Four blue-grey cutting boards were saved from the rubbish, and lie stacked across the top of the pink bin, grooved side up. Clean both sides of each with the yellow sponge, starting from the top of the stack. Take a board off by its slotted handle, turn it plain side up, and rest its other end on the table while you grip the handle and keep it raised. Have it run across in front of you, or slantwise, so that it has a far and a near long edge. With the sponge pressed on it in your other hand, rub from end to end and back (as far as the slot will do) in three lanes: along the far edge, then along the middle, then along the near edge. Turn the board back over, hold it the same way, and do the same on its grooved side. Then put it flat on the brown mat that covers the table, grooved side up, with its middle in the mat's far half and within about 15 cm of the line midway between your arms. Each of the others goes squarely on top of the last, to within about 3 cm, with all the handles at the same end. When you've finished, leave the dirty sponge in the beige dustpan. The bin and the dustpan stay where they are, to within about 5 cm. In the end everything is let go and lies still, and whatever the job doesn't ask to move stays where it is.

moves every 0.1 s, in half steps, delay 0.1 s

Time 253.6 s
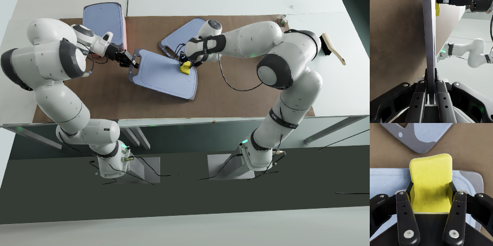C569 R506756438463593505592538487051e580629353 L435729423586540470541409495009e391629350

R528532324494496496490 L496500502
R462510332494494496490 L496502502
R388494392492496496490 L496504502
R334486452492498496490 L496506504
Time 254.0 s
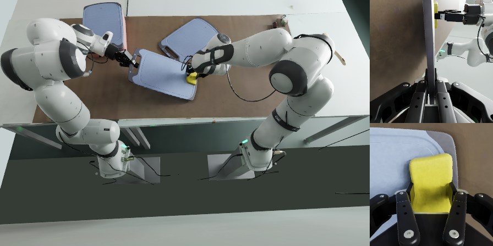C569 R502755420462592506592538487051e582627347 L434728423587540470540408494008e391629350

R286472498494498496490 L500506502
R252460528494498496490 L504506500
R238454540496498496490 L508504498
R236452542 L512504498
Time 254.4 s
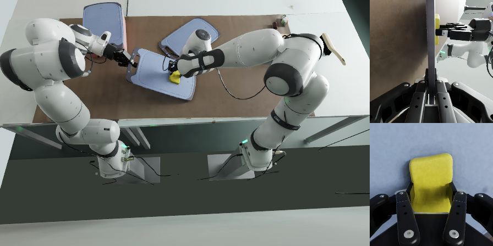C569 R475744422462593506592538488051e576630349 L432729424587540471540408494008e391629350

R268460536498500494490 L514504496
R298466530500500494490 L516504496
R380490514498500494490 L516502496
R448508500498500494490 L518502496
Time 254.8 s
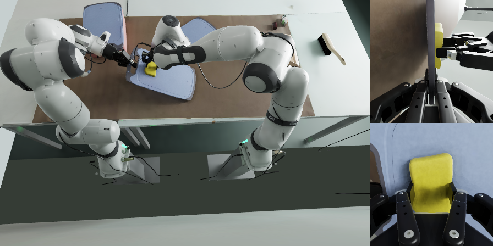C569 R446733425463593505592537488051e564636355 L432729424587540472540408494008e390629350

R544536482496500494490 L518500496
R612554466496500494490 L520498496
R680578452496500494490 L520498496
R740602440496498490490 L516498496
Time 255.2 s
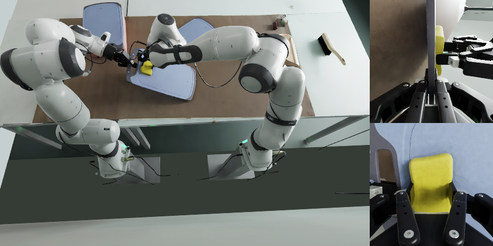C569 R450734425461592505591539488051e566636354 L433730424587540471540408494008e391629351

R780622436496498490490 L508496496
R796632434496498490490 L502496498
R786628432498496490490 L498496498
R770624432498496490490 L498498498
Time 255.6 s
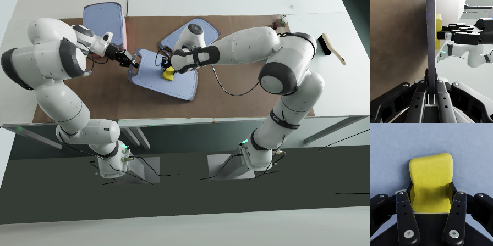C569 R485747422461592505591539487051e578628348 L434729423587539470540408494008e391629351

R710602390496496490490 L498498498
R656582350496498492490
R564550334496496492490
R494522330496494494490 L496500498
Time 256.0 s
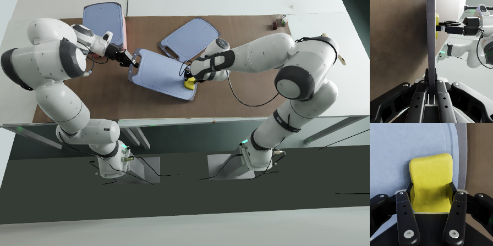C569 R508758410462592505591538486051e587624340 L435729423587539470540408495008e391629350

R408500384494496494490 L496502498
R346492440492498496490 L496504498
R292474490492498496490 L496504498
R250462524494498496490 L496504498
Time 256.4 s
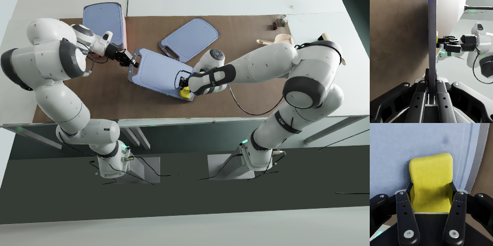C569 R492752399462593506592538488051e585625338 L434729424587540471540408495008e391629350

R230452540494500496490 L498504496
R222448546496500498490 L500504496
R248454540498500498490 L504504494
R276460536500500496490 L506504494
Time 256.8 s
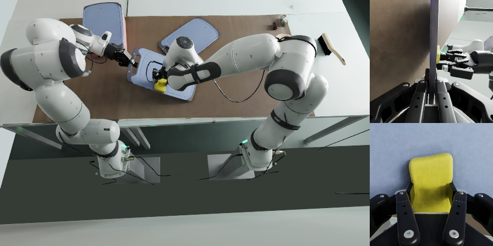C569 R456738404463593505592538488051e573630346 L433729424587540471540409495008e391629350

R354482524 L508502496
R418498510498500494490 L510502496
R520526492498500494490 L510502496
R596544478498498492490 L510500496
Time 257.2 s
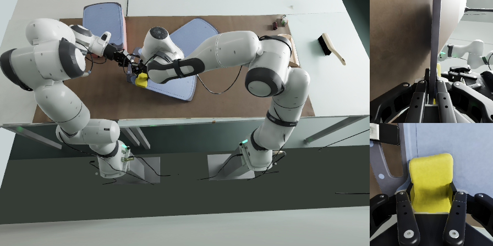C569 R440732405463593504592537488051e565634351 L433729424587540472540409496009e391629350

R666568466498500494490 L510500496
R734592454498498490490 L510500496
R784612446500498490490 L508500498
R810624440500498488490 L504498498
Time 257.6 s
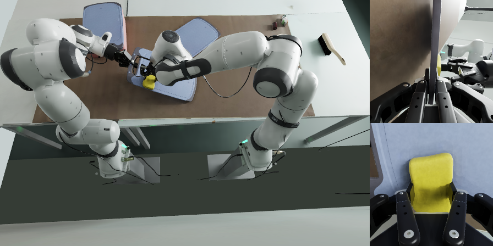C569 R463741403461592504591539488051e575629345 L434729423587540471540409495009e391629350

R804626438500498488490
R792626438500498490490
R736604448500498492490
R690586456500498492490
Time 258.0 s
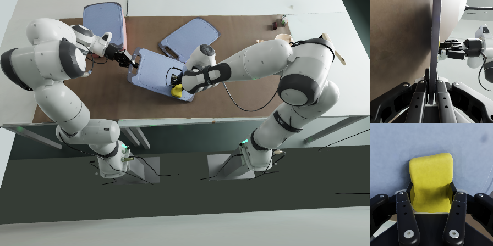C569 R499755398462592504591538487051e587624337 L434729423587540471540409495009e391629350

R610566474500498494490
R546550492502498496490
R516536494
R506530496
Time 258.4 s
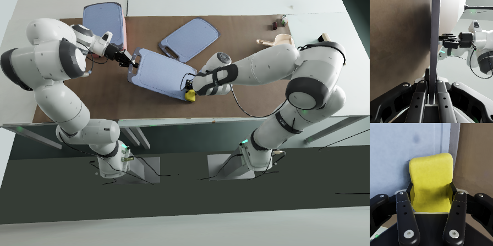C569 R507759397462592505591538487051e590623334 L434729423587539470540408495008e391629350

R508526494
R508526494 L500504502
R508526494 L500504502
R508526494 L500504502
R508526494 L500504502
R508526494 L500504502
R508526494 L500504502500500502514
